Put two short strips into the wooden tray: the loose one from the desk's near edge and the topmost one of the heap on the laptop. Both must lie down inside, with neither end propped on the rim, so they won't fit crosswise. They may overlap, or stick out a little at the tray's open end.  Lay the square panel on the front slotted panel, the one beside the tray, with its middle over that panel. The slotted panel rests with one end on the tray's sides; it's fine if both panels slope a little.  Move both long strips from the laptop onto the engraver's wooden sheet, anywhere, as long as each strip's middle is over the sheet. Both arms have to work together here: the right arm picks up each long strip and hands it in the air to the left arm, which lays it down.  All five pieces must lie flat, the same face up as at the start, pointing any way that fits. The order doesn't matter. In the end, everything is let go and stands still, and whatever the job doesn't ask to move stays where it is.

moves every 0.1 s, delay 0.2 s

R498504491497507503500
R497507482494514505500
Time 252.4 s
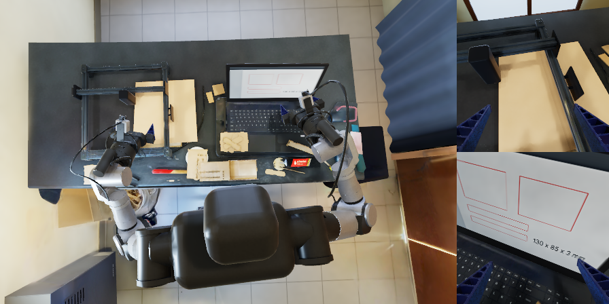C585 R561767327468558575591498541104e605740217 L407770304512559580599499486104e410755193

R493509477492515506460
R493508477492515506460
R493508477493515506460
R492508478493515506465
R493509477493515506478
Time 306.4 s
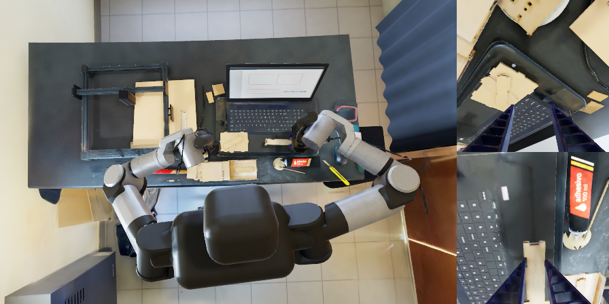C585 R557786288494600500505500400025e613698248 L486783289521596519437499578047e412731247

R470500513500489501490 L521500496499512501500e510491513
R469500512500488502490 L521500495499513501500
R471500510500489502490 L521500495500512500500
R470500506500493500490e480517518 L520501496499512500500
R468499502500496500490e478516517 L521501495499513501500
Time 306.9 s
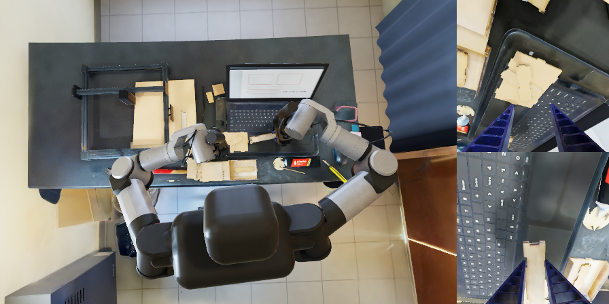C585 R543786294491600498524500403025e605706258 L496783286524596513455499589047e418729252

R468497500500497501490 L519501496499511501500
R484499501 L511501497499507500500
R487500497 L504500500
R487500495
R485499495
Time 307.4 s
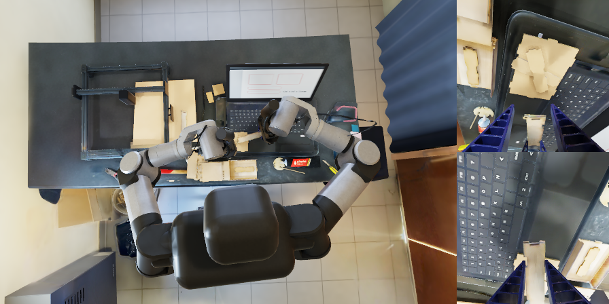C585 R529785294491600498528500404025e596712265 L503784285525597508470500595047e423728255

R489500496
R491500496
R493501497
R494501498
R495500497 Le498495502
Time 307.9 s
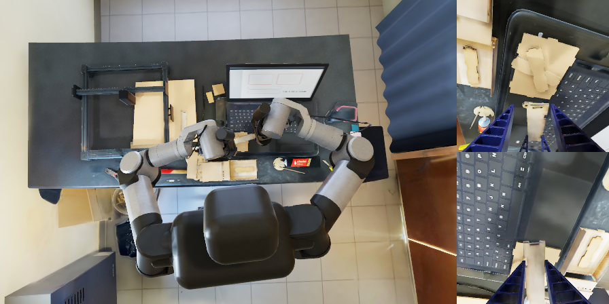C585 R524784292491600498528500404025e592713267 L503783285525597508470500595047e423728255

R495500498 Le498495502
R495501498 L498500501
R496501498
R499501498 L499500500500500500460
L499500500500500500460
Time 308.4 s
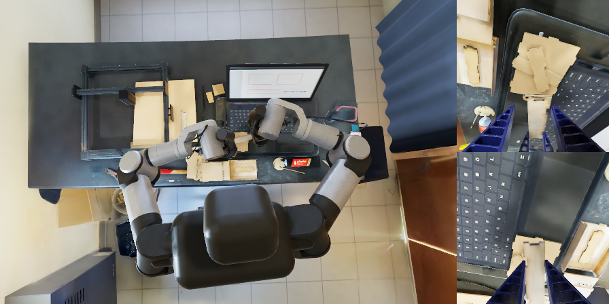C585 R521784291491600498528500404025e591713268 L503783285525597507470500595047e423727255

L501500499500500500468
R501501501 L501500499500500500472
L501500499500500500472
L501500499500500500472
hold
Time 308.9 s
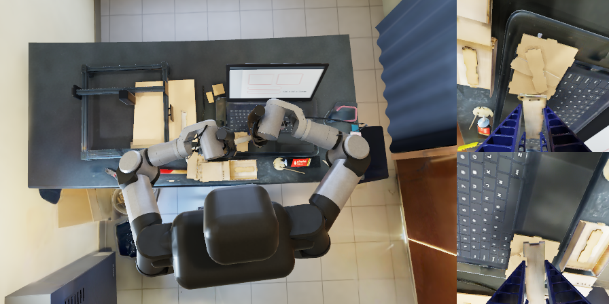C585 R521784290491600497528500404025e590714268 L503784285524597508469500595028e423727255

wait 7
R500500502500500500514
R500500502500500500514
R500500501501500500511
L499500501
L498500501
L498500501
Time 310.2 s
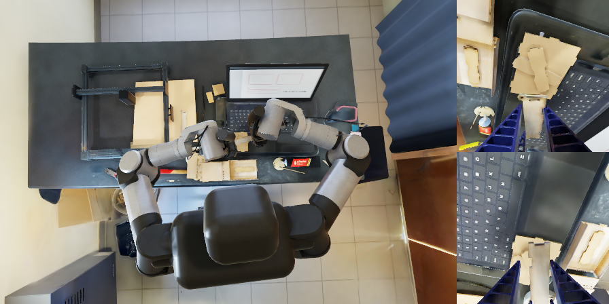C585 R521784291492600498528501404038e591713268 L503784284525597508470500595028e422727255

L499500501
R512497503 L484501501
R522493506 L470502501
R528490510 L474503503500492499490
R530490510 L485502503501487499490
R527492509 L490501503501489499490
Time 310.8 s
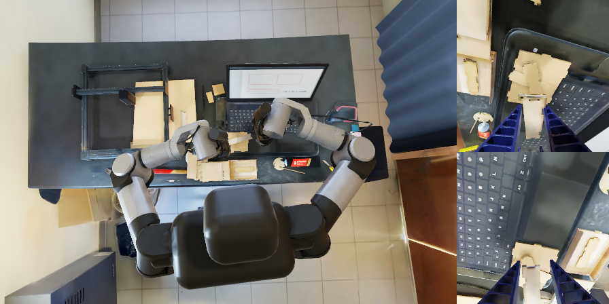C585 R529782293492600498529500404038e595710265 L495784285524597509465500594028e417727253

R527492509500501500540 L488501503501488499490
R531492510500501500540 L485502505501486500490
R529493510500501500540 L487502504501489500490
R513496505500501500532 L484502507501486499490
R502498502500500500520 L479503508501482499490
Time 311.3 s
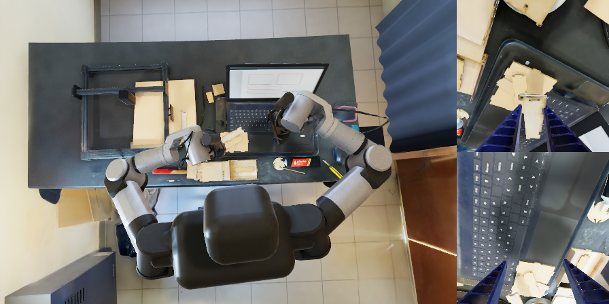C585 R544778297492600497529500404084e603705260 L488785287522596516445499583028e411728248

R499499501500500500507 L477504509501481499490
L477504509501482500490
L477503509501482500490
L477503509501481499490e494509488
L476504509501481499490e494509488
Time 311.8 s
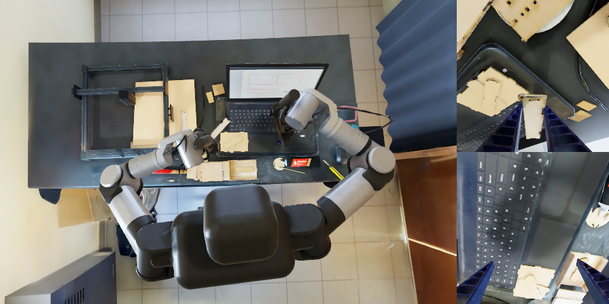C585 R545778298492600497528500404102e604704260 L477787292517596525420499560028e407731243

L477504508501481499490
L477504508502481500490
L477505508501481500490
L479506507501481499490
L480507508501481499490
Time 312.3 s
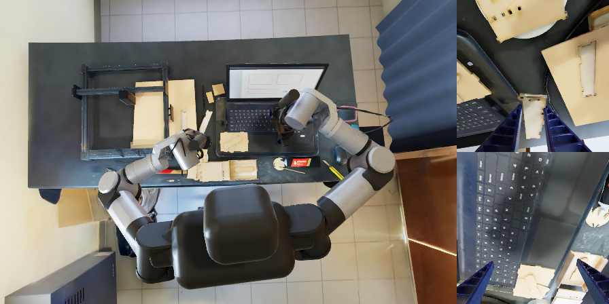C585 R545778298492600497528500404102e604704260 L464789297507594532403499524028e405735238

L483512506501482500490
L484514506501483500490e513523487
L489519502499491500490e513525483
L493521500499497499490
L495518501
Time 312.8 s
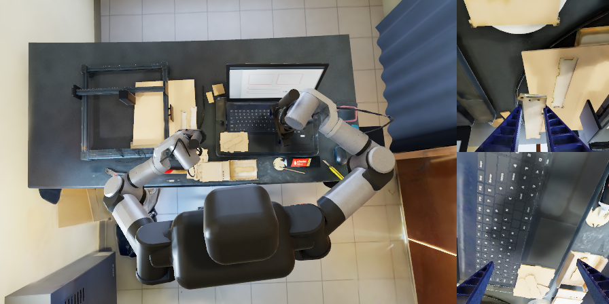C585 R545778298492600497528500404102e604704260 L457796300500594534400500499028e407741233

L495515500
L495512500e509513489
L496510500e511515489
L498508499
L497506501
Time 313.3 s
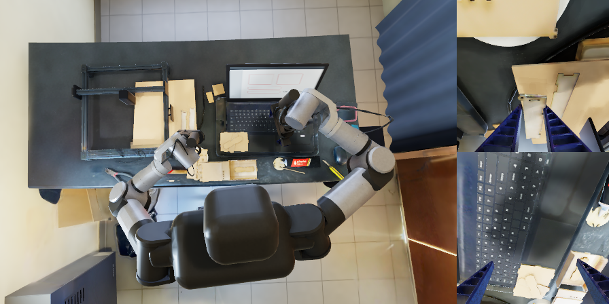C585 R545778298492600497528500404102e604704260 L456802300500594534400500500028e409746229

L498506501
L498507501
L498507500e507508494
L499505500e508508494
L499503499
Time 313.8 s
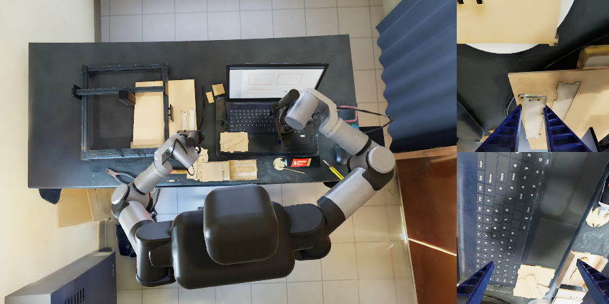C585 R545778298492600497528500404102e604704260 L455804301500594535400500500028e411748227

hold
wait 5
L500500500500500500514
L500500500500500500510
L500500500500500500507
hold
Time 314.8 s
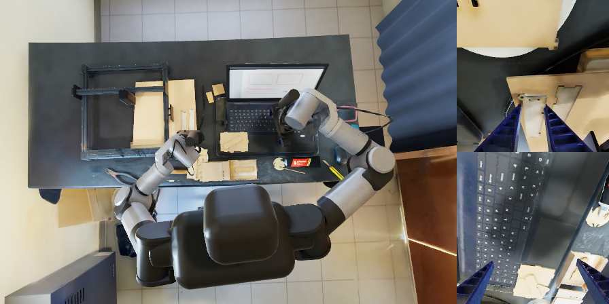C585 R545778298492600497528500404102e604704260 L455805301500594534400500499038e412749226

hold
hold
L500490500
L500480500
L501466502
L500459502
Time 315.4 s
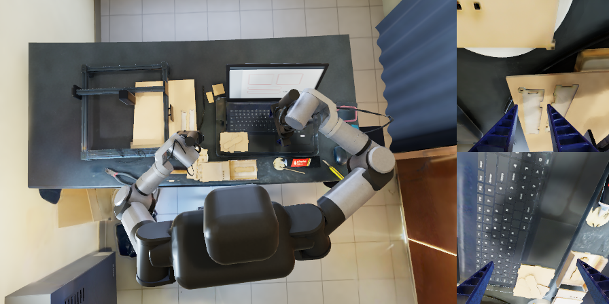C585 R545778298492600497528500404102e604704260 L455802300499594533400500499038e412748227

L501455503501500500540
L501456502501500500540
L501473503501500500540
L501491502501500500532
L501499500500500500519
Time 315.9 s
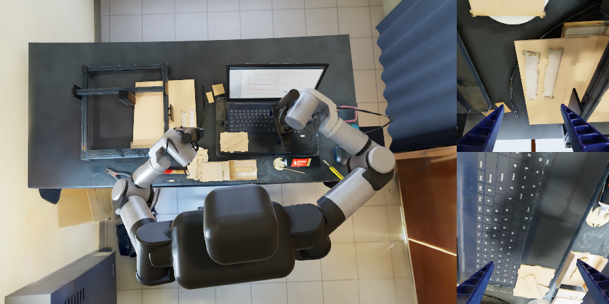C585 R545778298492600497528500404102e604704260 L455783301499594534400499498084e412744234

L501500500500501499506
hold
hold
hold
hold
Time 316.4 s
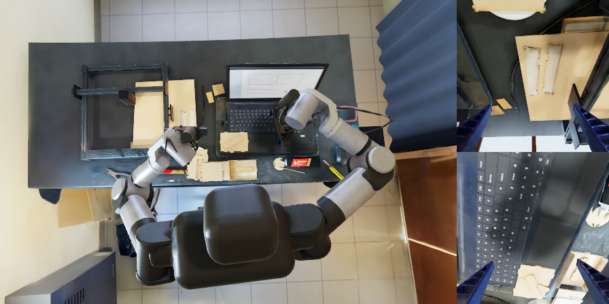C585 R545778298492600497528500404102e604704260 L455783301500594534400500499103e412744234

hold
hold
hold
hold
hold
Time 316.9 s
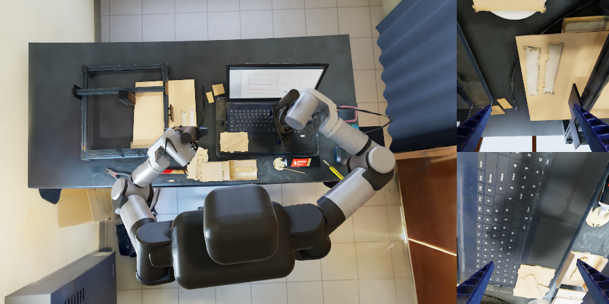C585 R545778298492600497528500404102e604704260 L455783301500594534400500499103e412744234

hold
hold
hold
hold
hold
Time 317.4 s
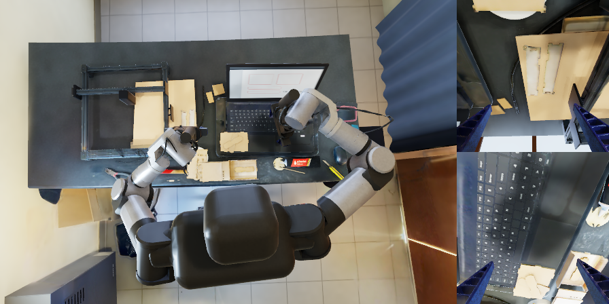C585 R545778298492600497528500404102e604704260 L455783301500594534400500499103e411744234

done
